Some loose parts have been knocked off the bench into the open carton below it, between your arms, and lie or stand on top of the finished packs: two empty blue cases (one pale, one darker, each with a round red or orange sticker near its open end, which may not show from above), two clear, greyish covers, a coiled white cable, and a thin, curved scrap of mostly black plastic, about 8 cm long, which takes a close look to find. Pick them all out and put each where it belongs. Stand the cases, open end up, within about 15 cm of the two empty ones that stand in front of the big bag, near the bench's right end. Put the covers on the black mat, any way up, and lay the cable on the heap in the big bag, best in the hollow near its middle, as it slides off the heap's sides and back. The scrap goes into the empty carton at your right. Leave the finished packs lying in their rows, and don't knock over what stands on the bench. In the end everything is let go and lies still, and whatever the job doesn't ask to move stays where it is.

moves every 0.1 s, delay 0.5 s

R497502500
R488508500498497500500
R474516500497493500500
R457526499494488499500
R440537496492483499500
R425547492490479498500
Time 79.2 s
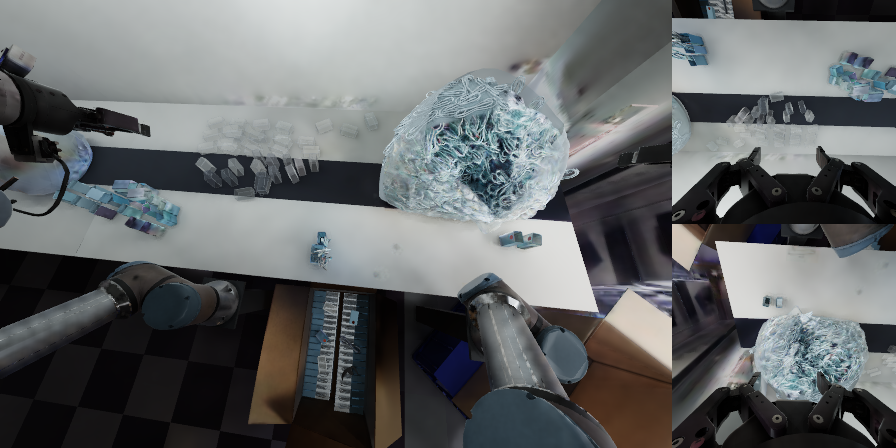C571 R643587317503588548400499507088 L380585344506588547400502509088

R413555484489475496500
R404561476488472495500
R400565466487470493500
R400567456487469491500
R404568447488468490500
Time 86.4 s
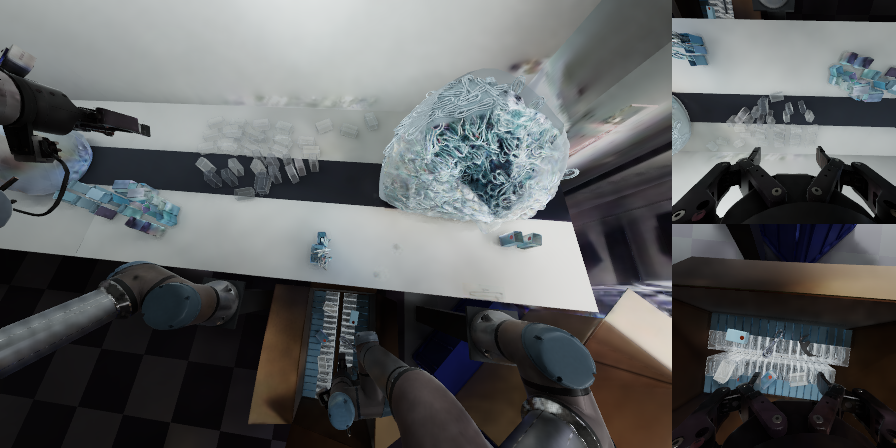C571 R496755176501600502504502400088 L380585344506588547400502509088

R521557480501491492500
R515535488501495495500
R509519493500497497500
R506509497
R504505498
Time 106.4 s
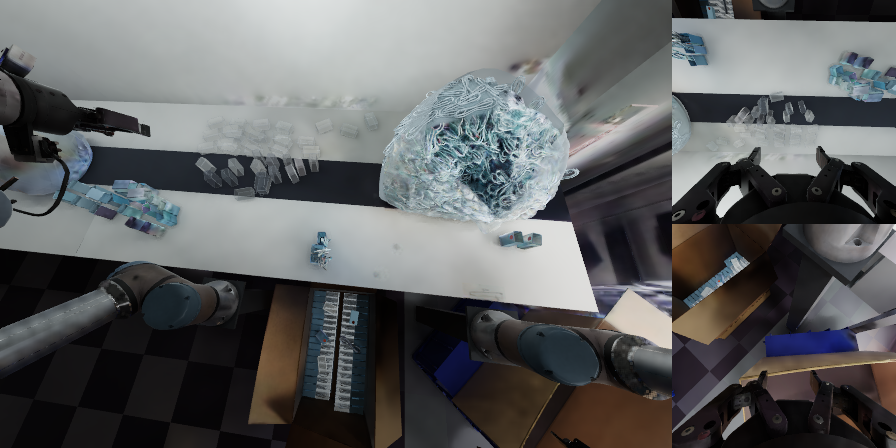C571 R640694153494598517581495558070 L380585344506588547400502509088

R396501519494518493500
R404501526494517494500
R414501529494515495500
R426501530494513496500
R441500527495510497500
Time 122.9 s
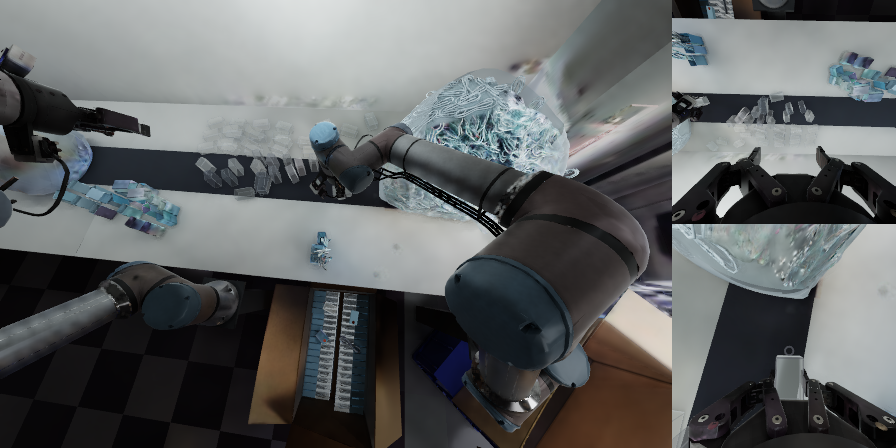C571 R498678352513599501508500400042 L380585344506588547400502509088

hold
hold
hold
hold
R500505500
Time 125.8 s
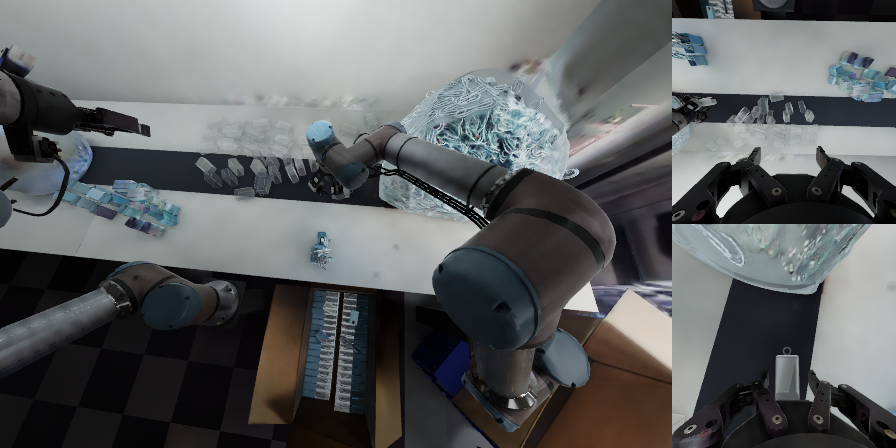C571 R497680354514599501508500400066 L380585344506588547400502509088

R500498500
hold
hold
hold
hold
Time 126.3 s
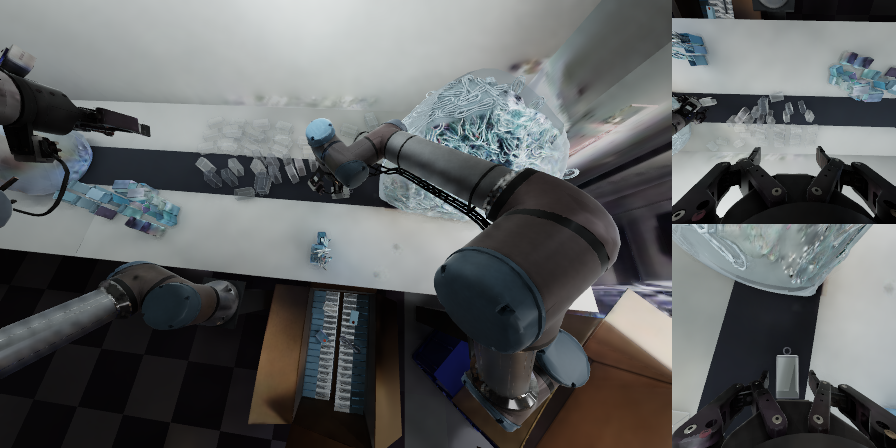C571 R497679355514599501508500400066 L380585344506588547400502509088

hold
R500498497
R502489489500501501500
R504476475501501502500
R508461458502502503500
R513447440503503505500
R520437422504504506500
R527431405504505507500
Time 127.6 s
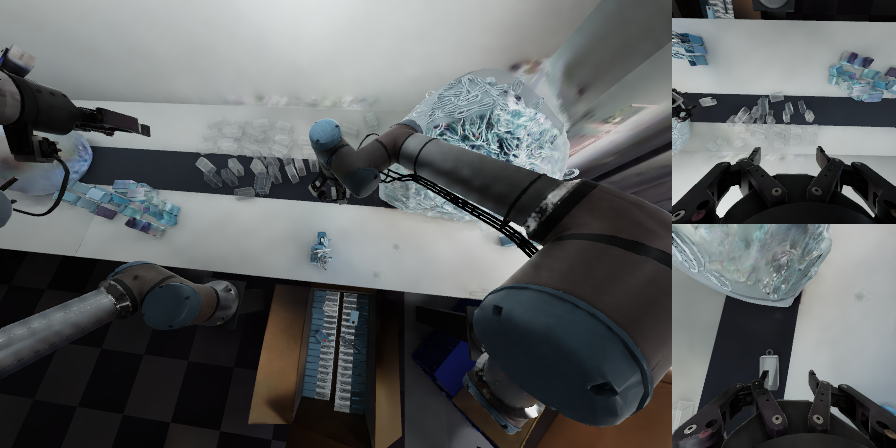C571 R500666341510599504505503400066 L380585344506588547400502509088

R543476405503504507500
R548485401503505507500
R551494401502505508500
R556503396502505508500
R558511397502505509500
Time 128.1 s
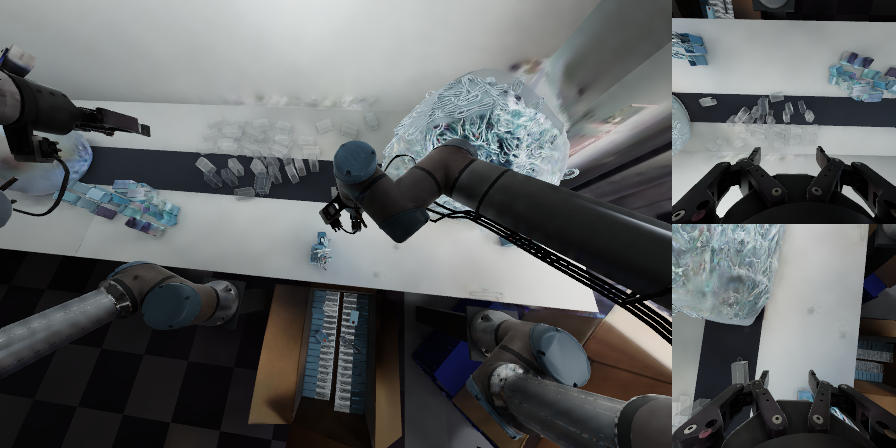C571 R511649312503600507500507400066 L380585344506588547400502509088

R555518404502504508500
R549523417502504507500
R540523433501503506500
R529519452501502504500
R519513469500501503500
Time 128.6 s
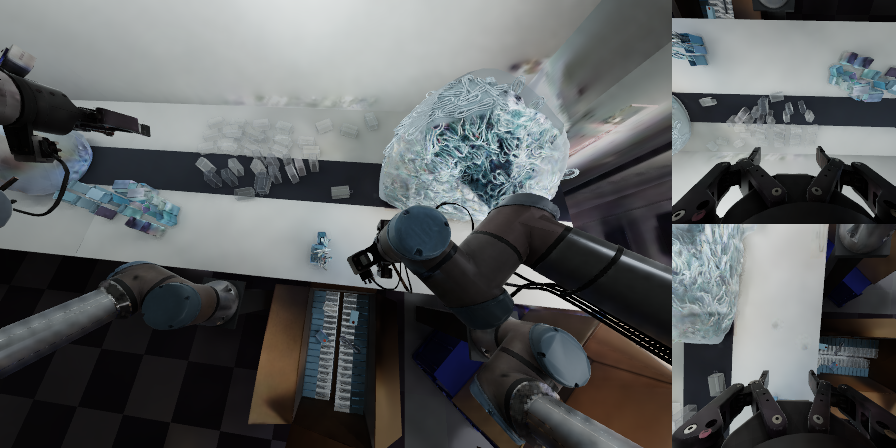C571 R526644281495599510494510401066 L380585344506588547400502509088

R511508482
R505504491
R502502495
R501501498
hold
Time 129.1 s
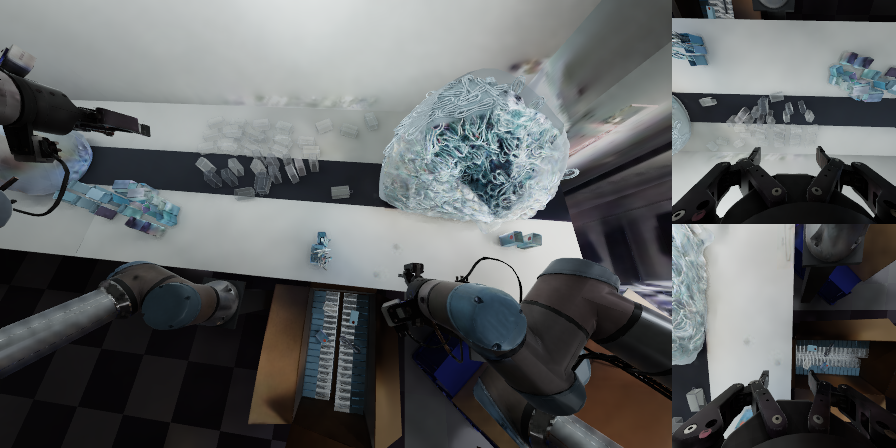C571 R540649258489599512490511401066 L380585344506588547400502509088

hold
hold
hold
R498501501
R494502502500501500500
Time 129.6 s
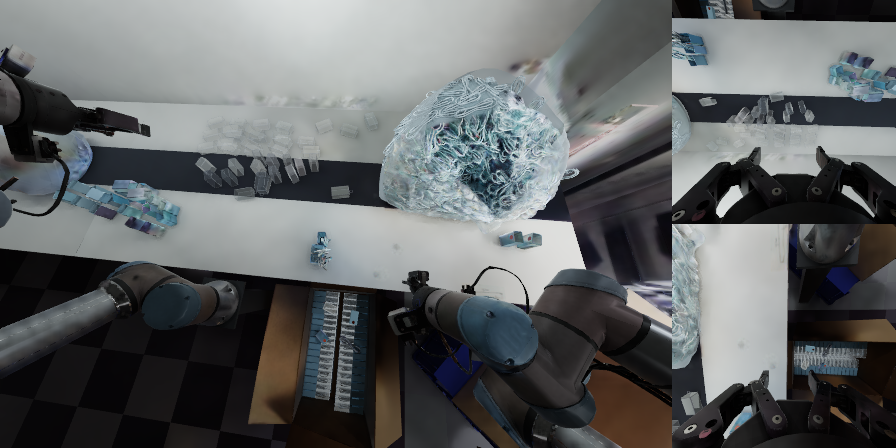C571 R542651254488598512490511401066 L380585344506588547400502509088

R486504503499502499500
R477507504499504499500
R467511505498505499500
R456518505497506498500
R446526503497507498500
R437535500497509497500
R429546496497510497500
R422558490497511496500
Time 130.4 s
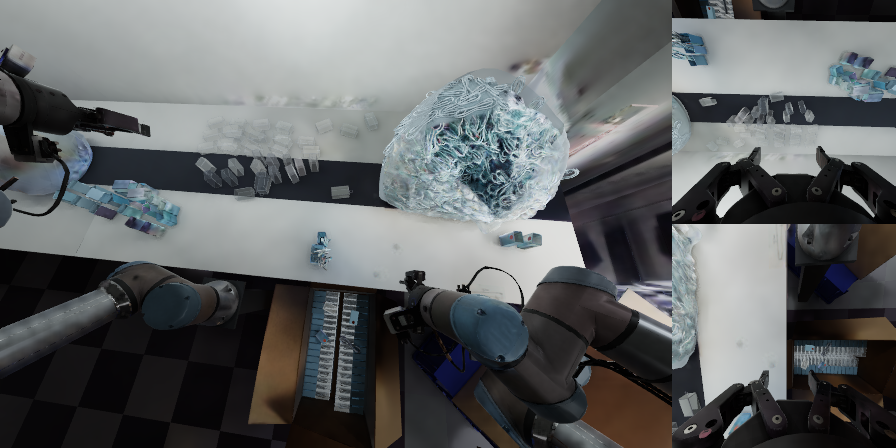C571 R540652254488599511488510401066 L380585344506588547400502509088

R417571482497511496500
R415586472497512495500
R416600462497513495500
R437582467498510496500
R441592459499510495500
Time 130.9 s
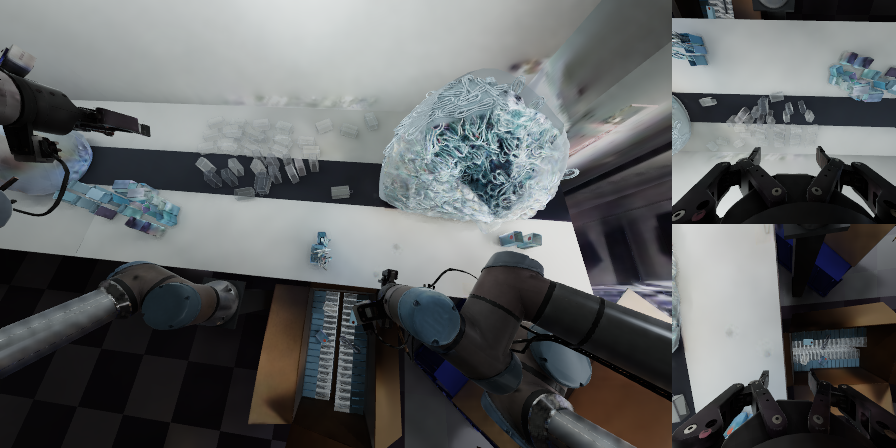C571 R524660255492599509480507402066 L380585344506588547400502509088

R447603451500510495500
R460584459500508496500
R463599449501509496500
R469612440501510496500
R478592451501508496500
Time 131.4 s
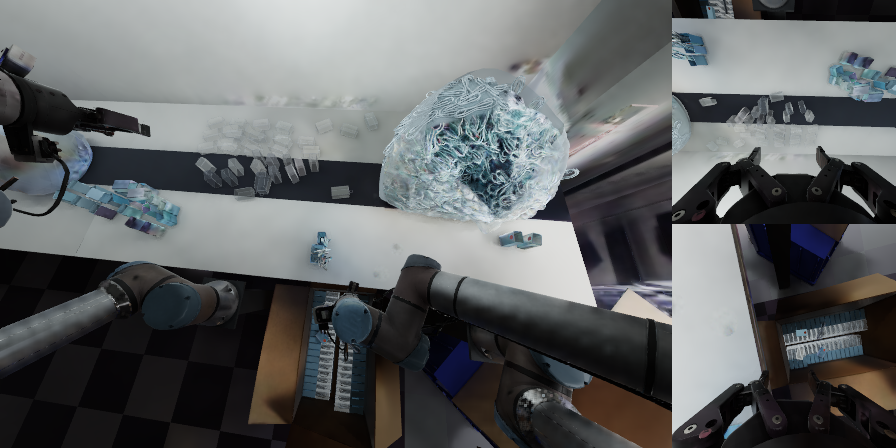C571 R500684247497600506469505405066 L380585344506588547400502509088

R484606442502509496500
R493616436502509496500
R497594448502507497500
R506605442502508497500
R515611439503508497500
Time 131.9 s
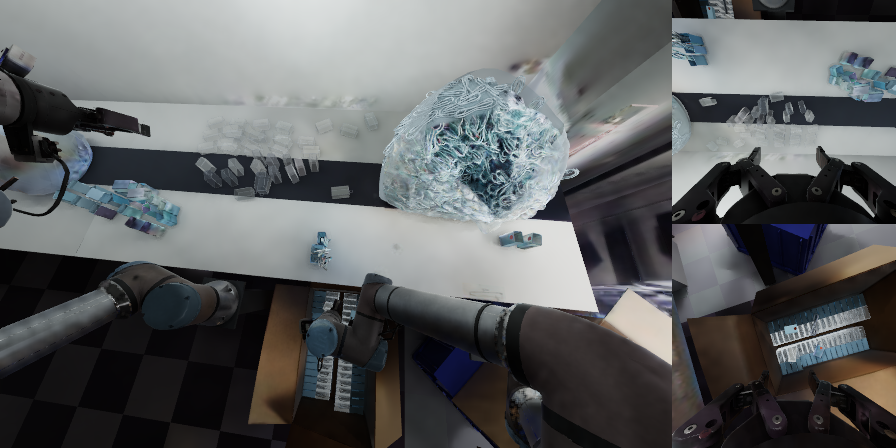C571 R487713233503600506460507408066 L380585344506588547400502509088

R515589452503506497500
R523595449503507497500
R530596450503507497500
R537599449503507497500
R541596452504507498500
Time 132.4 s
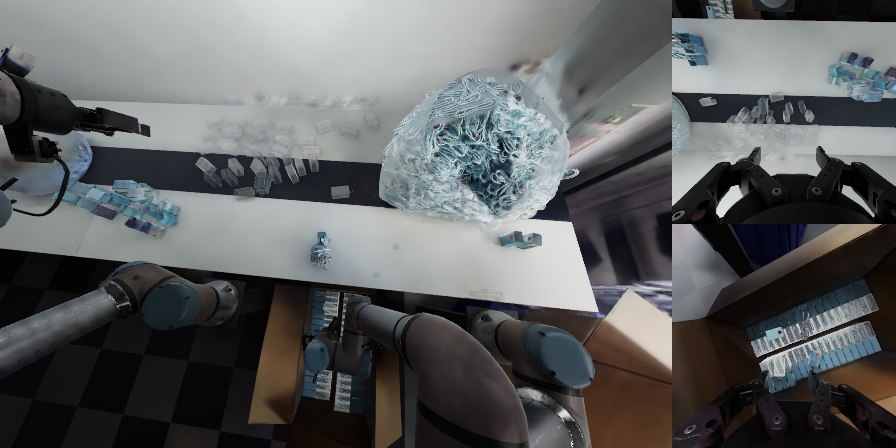C571 R485744216507599507453510412066 L380585344506588547400502509088

R541586458504506498500
R537571467503505499500
R528552476502504499500
R519533485
R511519491
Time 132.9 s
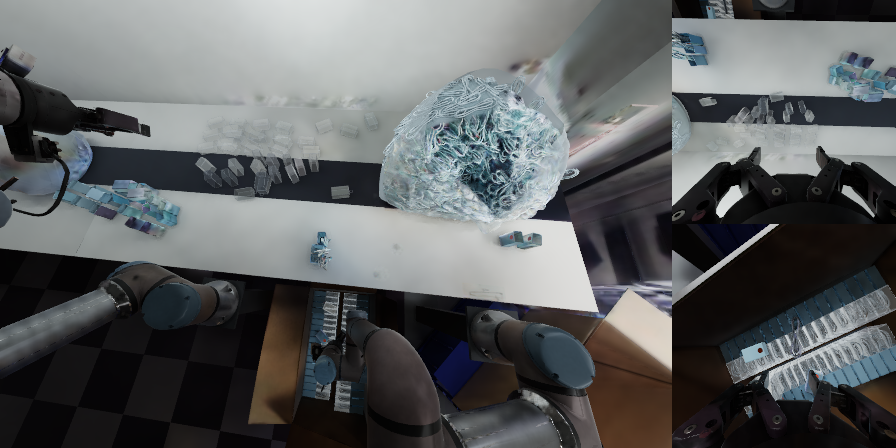C571 R492773200511599510447514416066 L380585344506588547400502509088

R505510495
R502505498
R501503499
hold
hold
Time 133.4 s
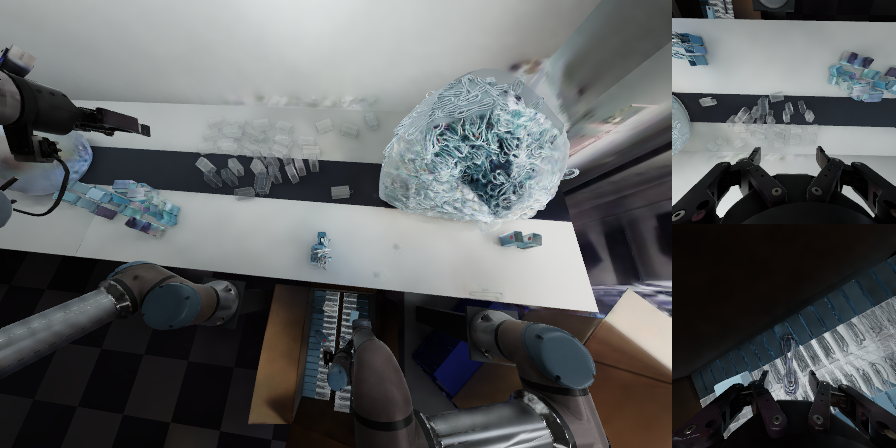C571 R502792191513598512443517420066 L380585344506588547400502509088

hold
hold
hold
R500505501500499500480
R500511501501498500480
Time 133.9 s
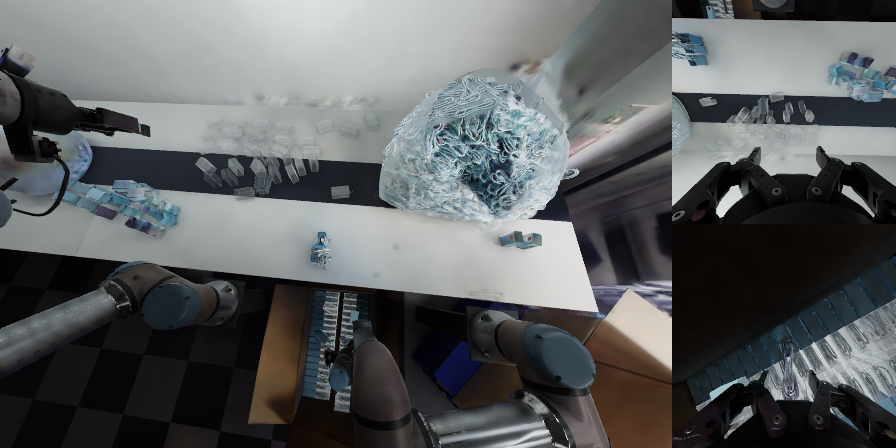C571 R503794190513598512442517420066 L380585344506588547400502509088

R501516501501497500480
R502518501
R502519501500497500488
R502518501
R501514501
R501511501500499500460
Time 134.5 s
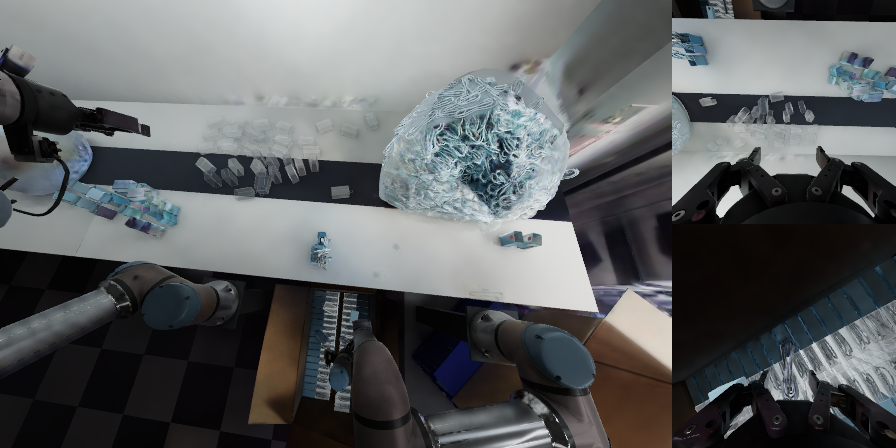C571 R503795190513598512443517420062 L380585344506588547400502509088

R500508501500499500460
R500506501500500500460
R500504501
R500502501500500500463
R500501501500500500477
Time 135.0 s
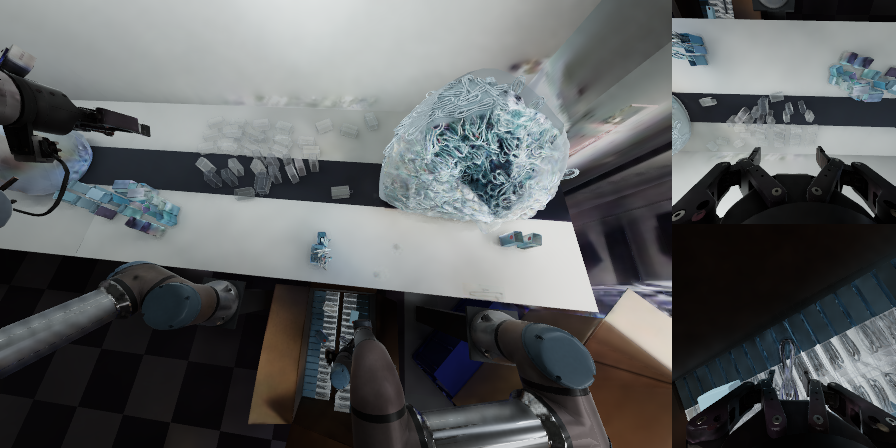C571 R504801190513598513445518418046 L380585344506588547400502509088

R500500500500500500488
R500500500500500500490
R500494500500500500490
R500488500500500500490
R500482500
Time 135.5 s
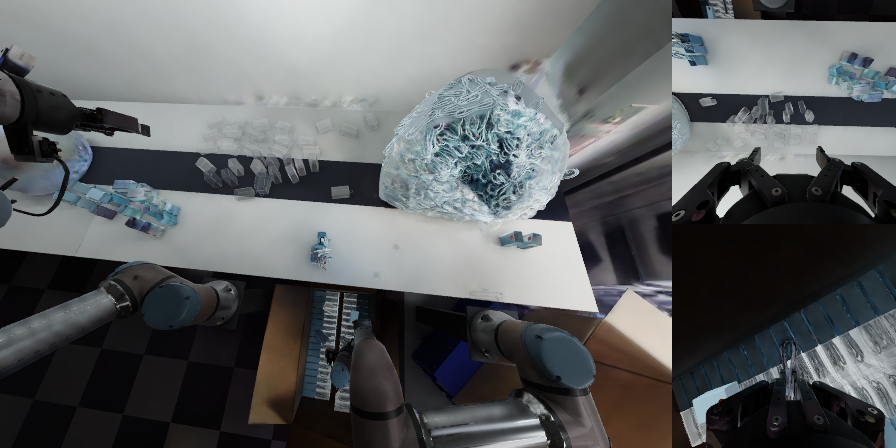C571 R504802191513598513445518418011 L380585344506588547400502509088

R500477500
R500475500
R500480500
R500486500
R500491500
R500495500
R500497500
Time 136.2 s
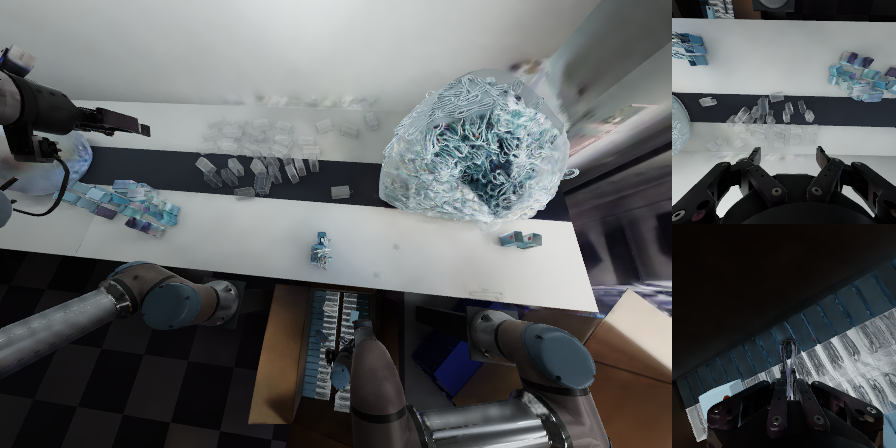C571 R504799191513598513445518418010 L380585344506588547400502509088

hold
hold
hold
hold
hold
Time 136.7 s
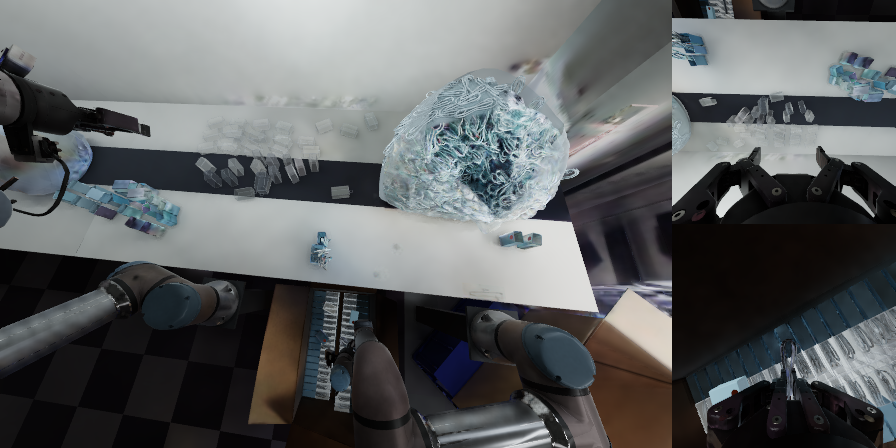C571 R504795191513598513445518418010 L380585344506588547400502509088

hold
R498497501
R495486505501499500490
R490467510502498499490
R484443518502496499490
R481420525503494498490
R482398533504493498490
R486380539505491497490
R492403532504493498490
R499394535504492497490
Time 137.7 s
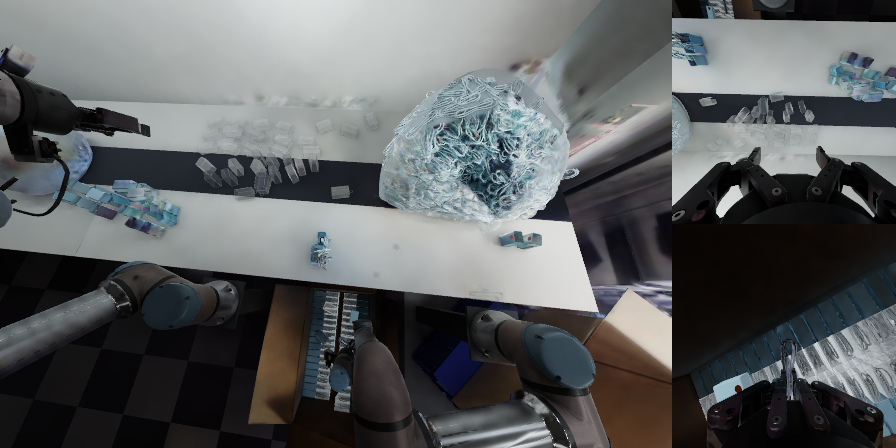C571 R503792192513598513446518418010 L380585344506588547400502509088

R509386538505492496490
R519372543505490495490
R519397535504492496490
R529393537504492496490
R539394537505491496490
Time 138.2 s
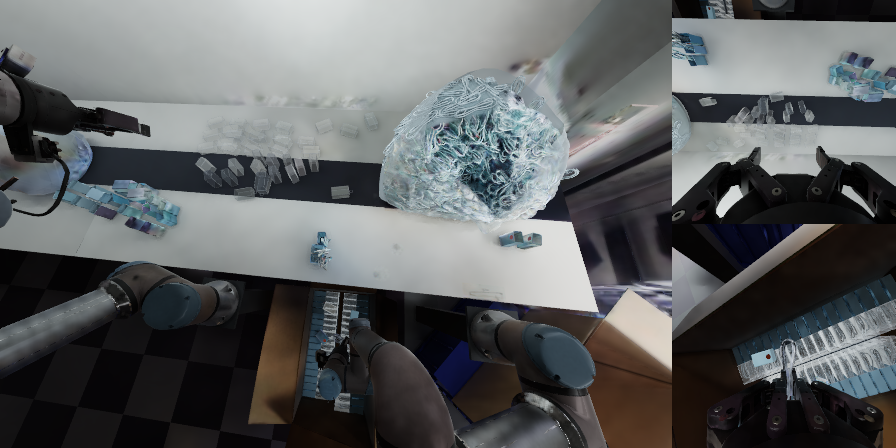C571 R498763201514597518452523415010 L380585344506588547400502509088

R550390539505491495490
R543414530504493496490
R549418529504493495490
R552425526504493495490
R556429525504493495490
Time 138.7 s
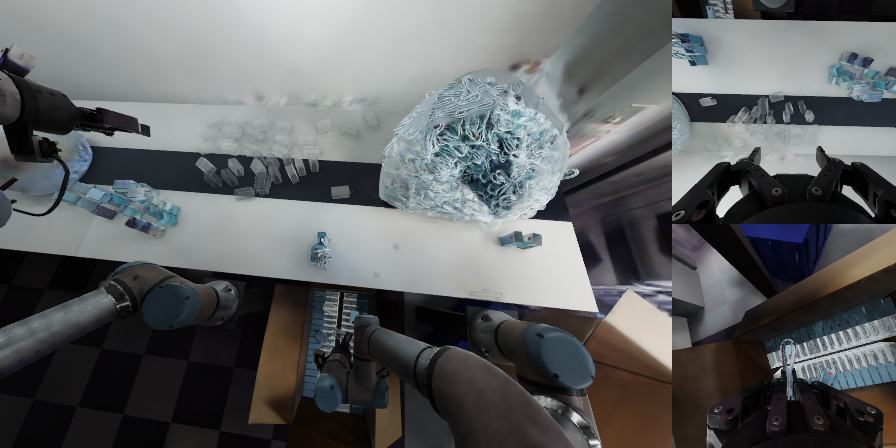C571 R502730212516596524461528412010 L380585344506588547400502509088

R556436522503493495490
R550448518503494496490
R539462513502495497490
R526476508501497498490
R516487504
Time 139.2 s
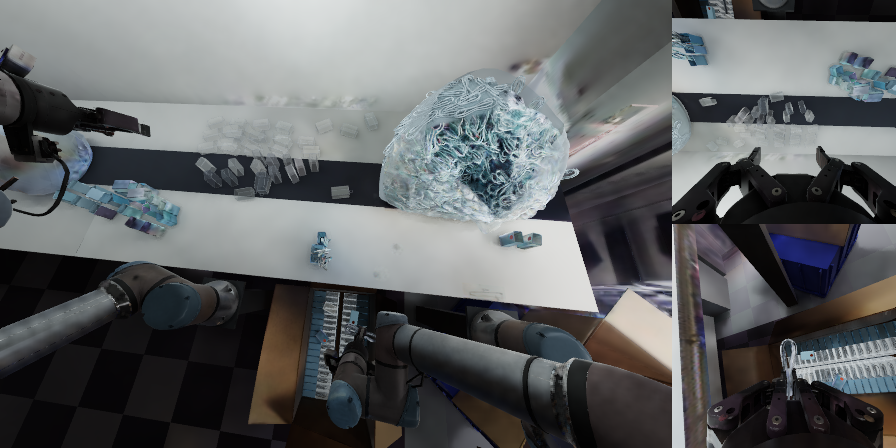C571 R515703222518594530470534411010 L380585344506588547400502509088

R509493502
R505497501
R503499500
hold
hold
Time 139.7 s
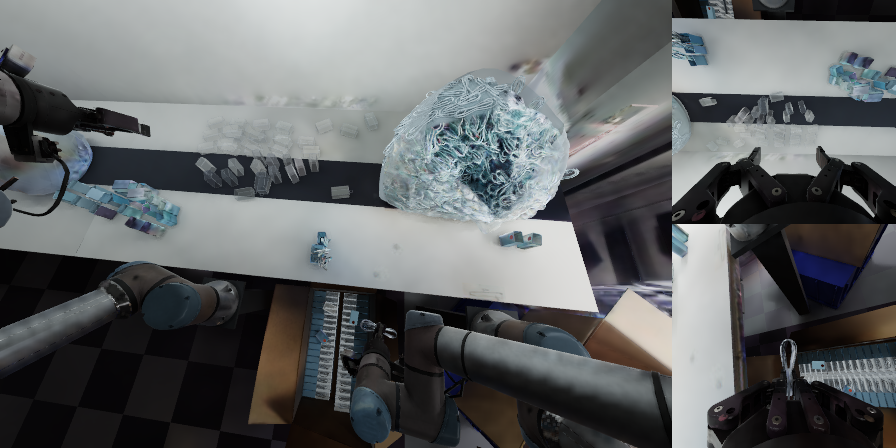C571 R528688227520592533476538410010 L380585344506588547400502509088

hold
hold
hold
R499499502
R497497507
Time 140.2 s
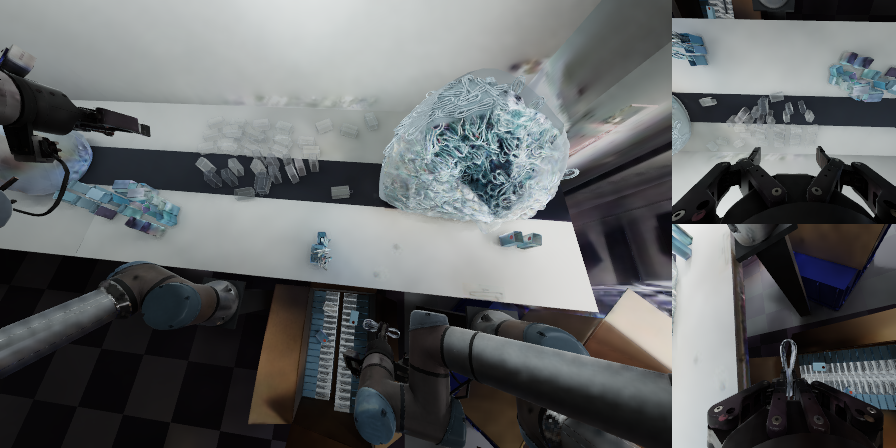C571 R530687228520592534477538410010 L380585344506588547400502509088

R495494514498499499490
R493490524497499499490
R491485535495498499490
R490481546493498498490
R491477557492497499490
R492472568491496499490
R496468577490495499490
R501464586489495500490
R507460594489494501490
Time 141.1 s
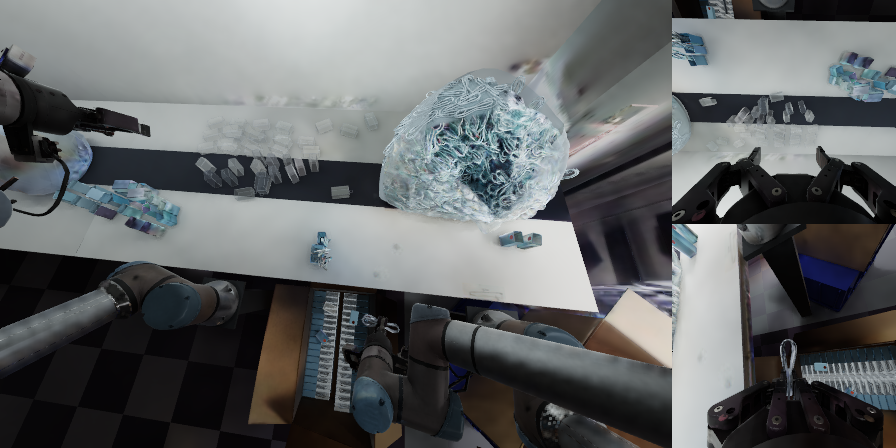C571 R529685233521593532478536409010 L380585344506588547400502509088

R515456600489494502490
R524452605490493503490
R534449608491492504490
R544447608492492504490
R537458583494494504490
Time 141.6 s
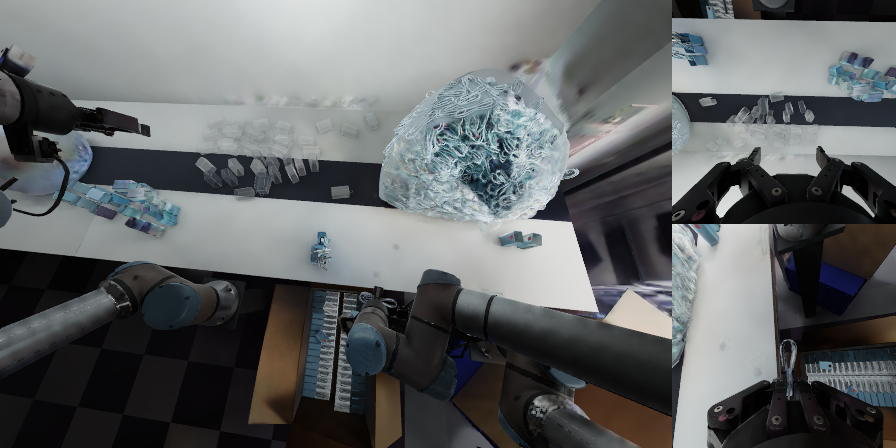C571 R527677253521595523482527405010 L380585344506588547400502509088

R545457581495493504490
R553455579496493504490
R564450582497492505490
R574446583498492505490
R582444580499491505490
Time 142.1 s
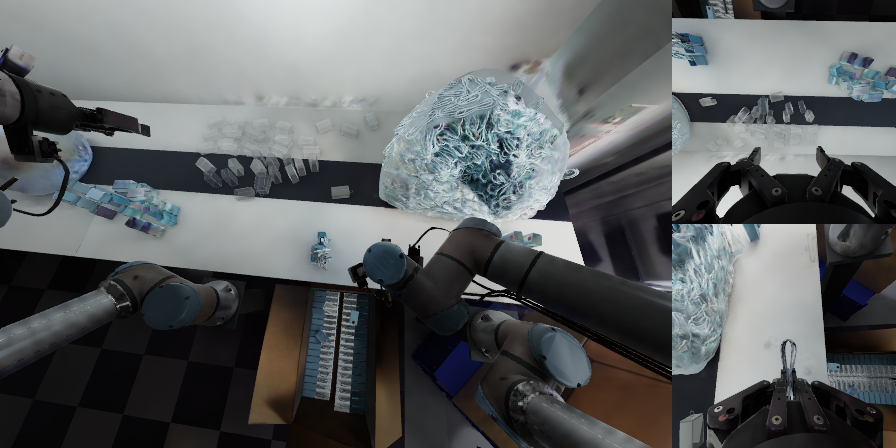C571 R534663284517597515489517402010 L380585344506588547400502509088

R588444573500491505490
R591445565501491504490
R591446556502491504490
R588449546503492503490
R583453538503492502490
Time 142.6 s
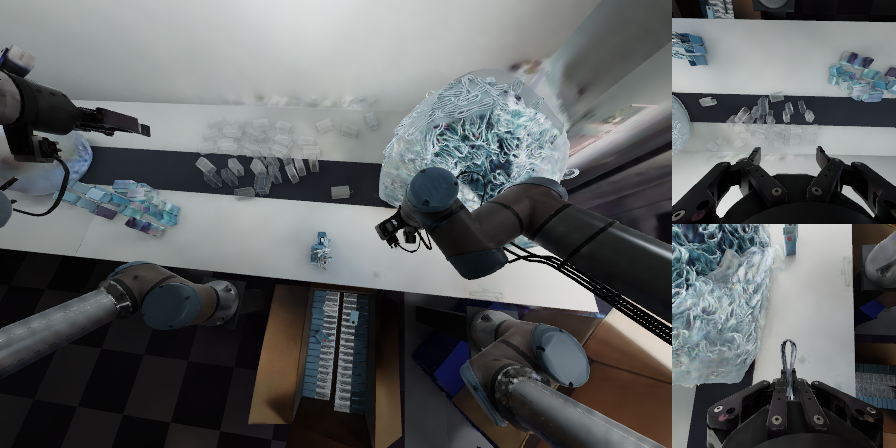C571 R550649308512599511496512401010 L380585344506588547400502509088

R576457530503493501490
R568462523503494501490
R558468517503495500490
R547474512502496500490
R534481508502497500490
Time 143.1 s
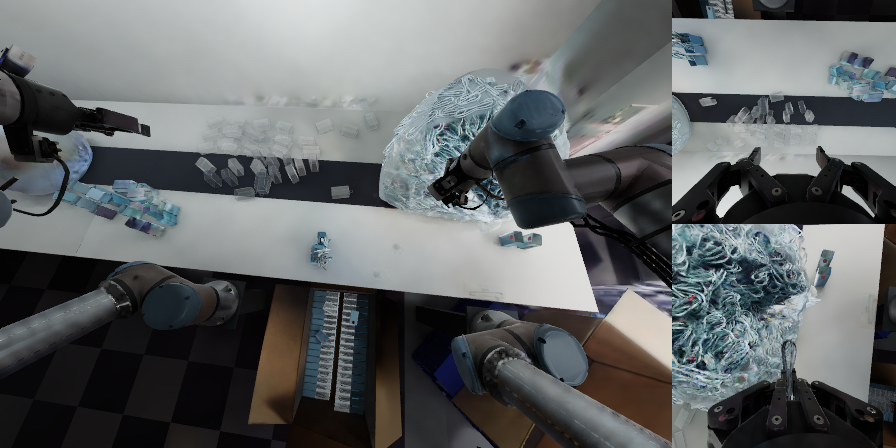C571 R577633328507599513504512401010 L380585344506588547400502509088

R521487505
R512492503
R506495502
R503497502
R501498501
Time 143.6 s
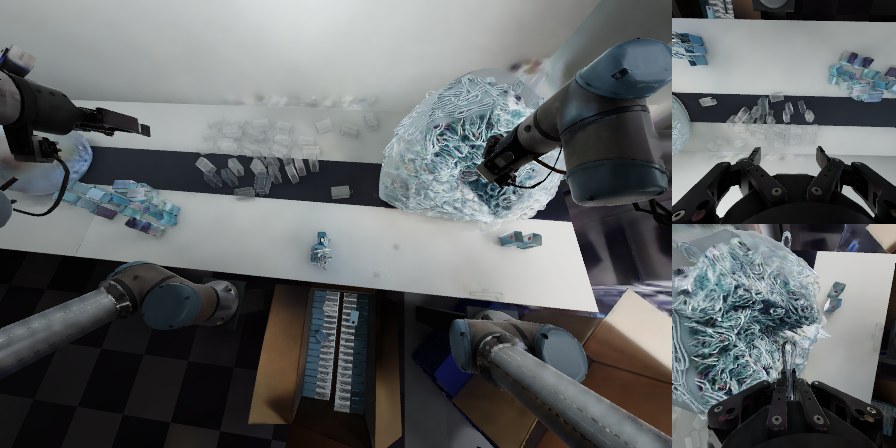C571 R596623334505599516510515402010 L380585344506588547400502509088

hold
hold
hold
hold
hold
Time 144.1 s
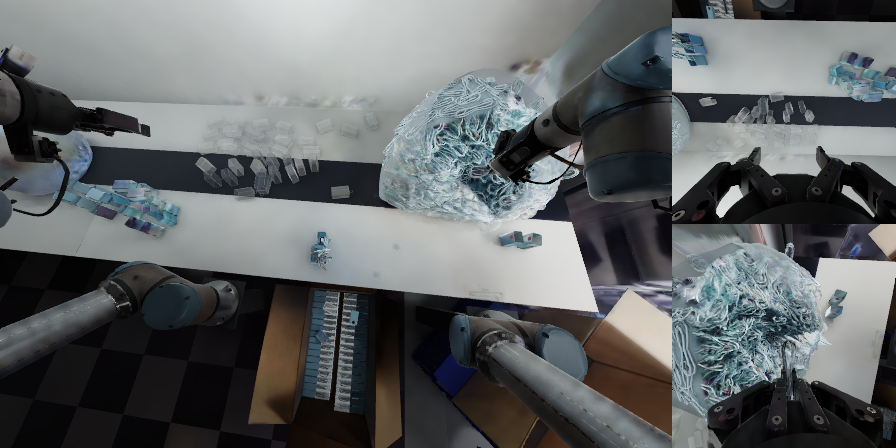C571 R600621335505598517512516402010 L380585344506588547400502509088

R502508505500498499490
R508528515499492498490
R516554527498484495490
R523582534497477493490
R528599536496472491490
R528602531496471491491
R524586522496475492491
R517561513497483494491
R511538506498489497491
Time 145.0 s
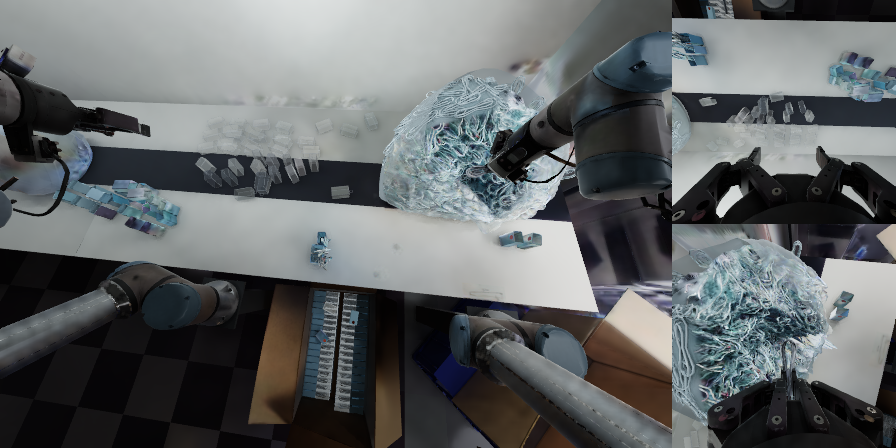C571 R602625339505598517518516403010 L380585344506588547400502509088

R506521502499495498491
R503511500
R502506500
R501503499
R501502499
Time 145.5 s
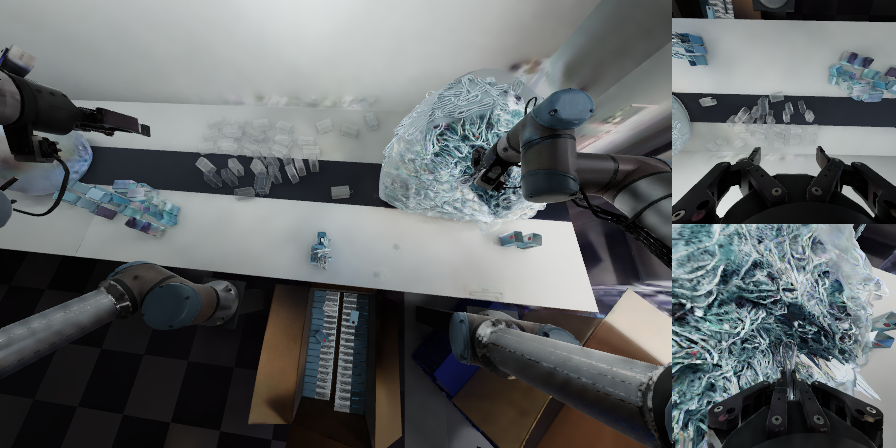C571 R609651347509598516543510410009 L380585344506588547400502509088

hold
hold
hold
hold
hold
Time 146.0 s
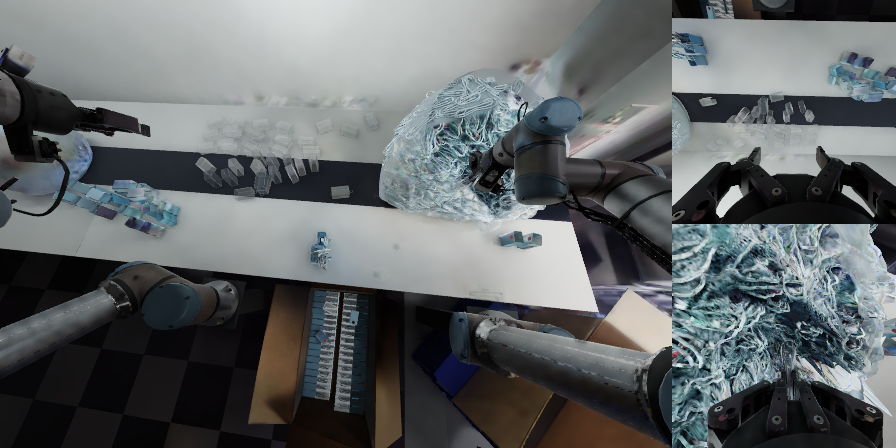C571 R610655348510598515546509412009 L380585344506588547400502509088

R499505500
R499511500
R499517500
R499522501499499500491
R499524501
R499525501
R499520500
R499515500
R499511500
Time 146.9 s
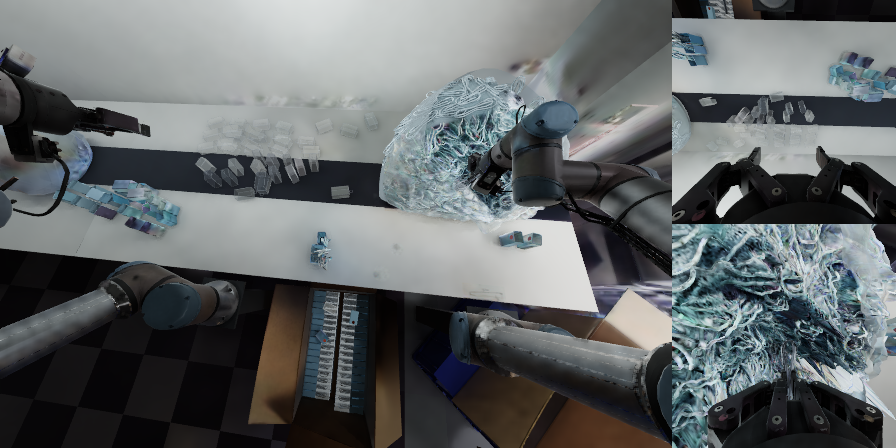C571 R610657348510598515546509412009 L380585344506588547400502509088

R499508500500500500523
R499506500500500500523
R499504500500500500523
R499502500500500500523
R500501500500500500518
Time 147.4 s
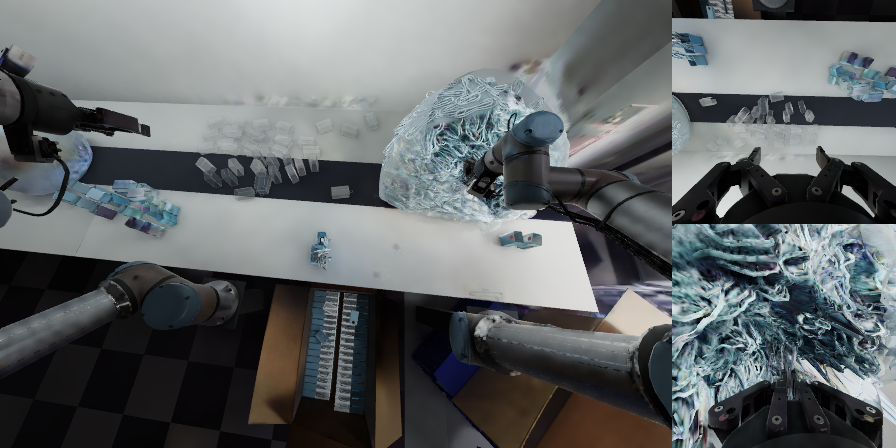C571 R610663348510598514546508412009 L380585344506588547400502509088

R500501500500500500505
R500494500
R500488500
R500482500
R500477501
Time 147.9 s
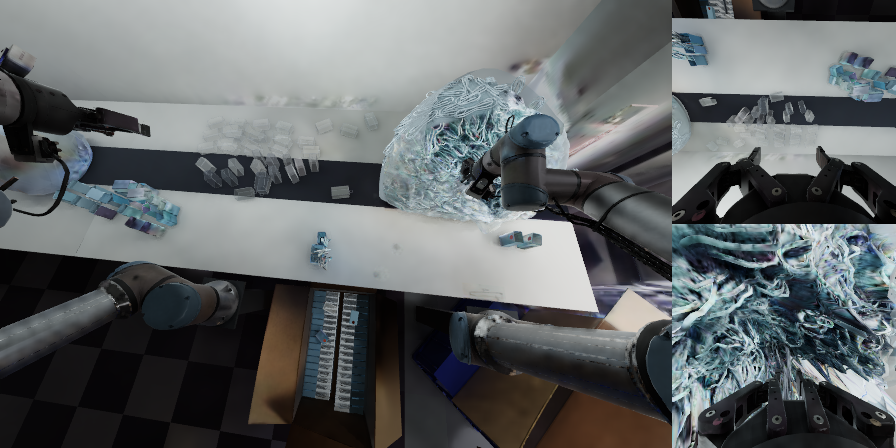C571 R610665348510598514546508412029 L380585344506588547400502509088

R500479501
R500478501501500500534
R500477501501500500534
R500475501501500500534
R500474501500500500534
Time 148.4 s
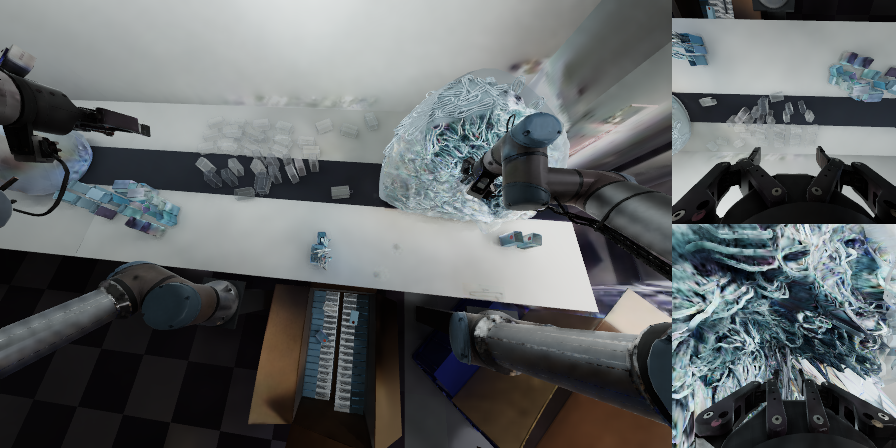C571 R610663348510599514546508412032 L380585344506588547400502509088

R500477501500500500525
R500483501500500500511
R500488501
R500493500
R500495500
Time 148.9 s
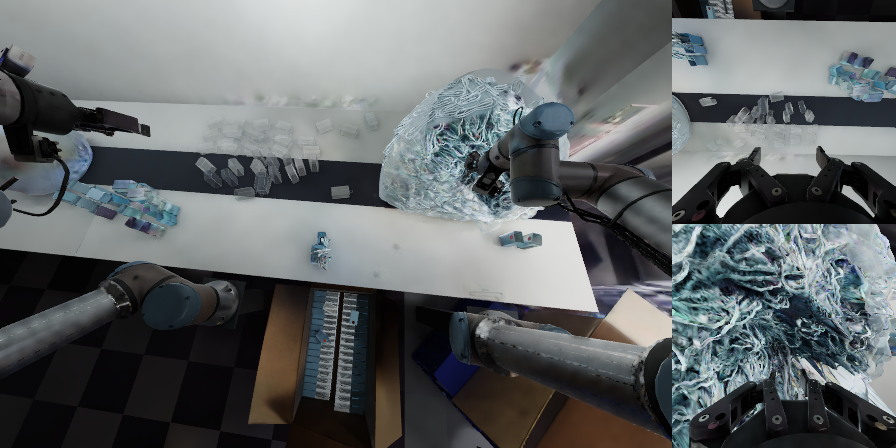C571 R610657348510598514546508412048 L380585344506588547400502509088

R500496500
R500497501
R500498501
hold
hold
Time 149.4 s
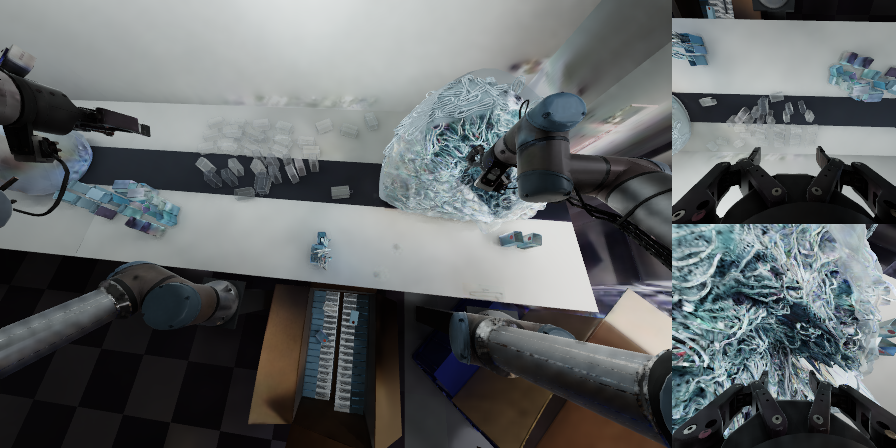C571 R610653348510598514546508412066 L380585344506588547400502509088

hold
hold
hold
R497497495500499500500
R488488483500498500500
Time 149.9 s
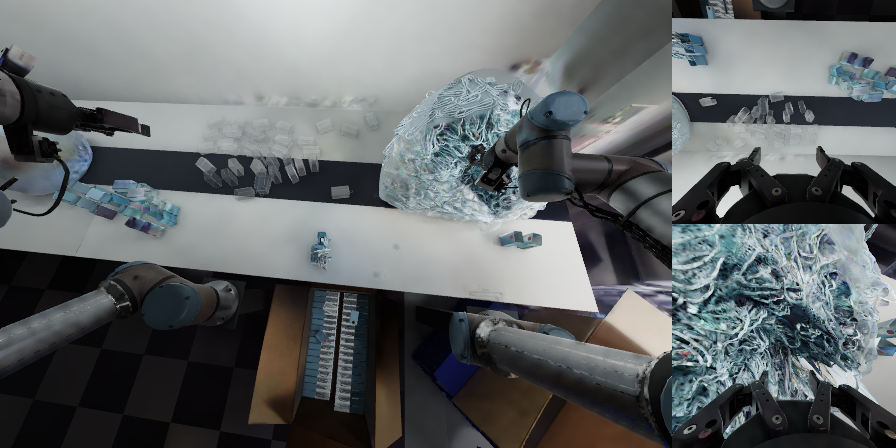C571 R610652348510598514546508412066 L380585344506588547400502509088

R476475463499495500500
R462463438499492500500
R452453412498490500500
R446450389498488500500
R458461407499490500500
R460465395499489500500
R464472386499488499500
R467477374498487499500
R476485398498490499500
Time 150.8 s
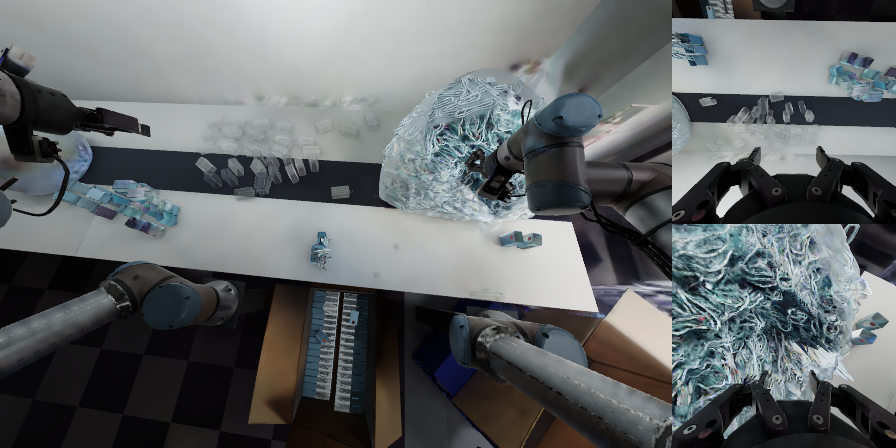C571 R602643335509598515551508415066 L380585344506588547400502509088

R481491399498490499500
R487498406499491499500
R491501414499491500500
R494504431499493500500
R497504453499495500500
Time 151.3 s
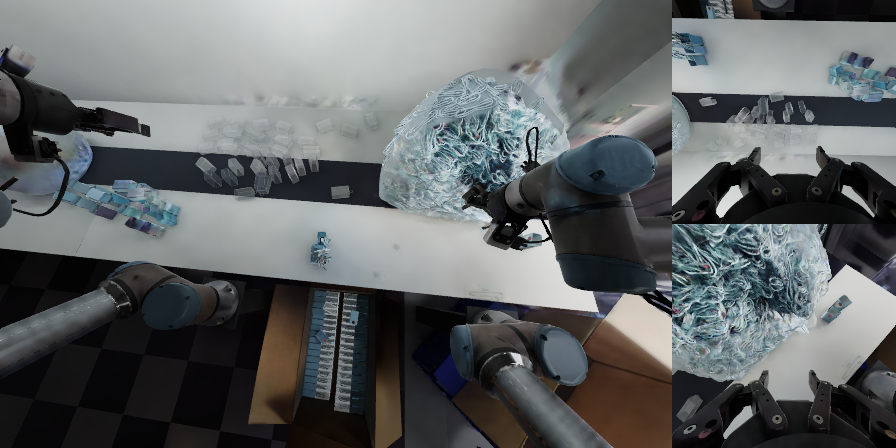C571 R589632302508599515561507421066 L380585344506588547400502509088

R499504472499497500500
R499503485
R500502492
R500502496
R500502498
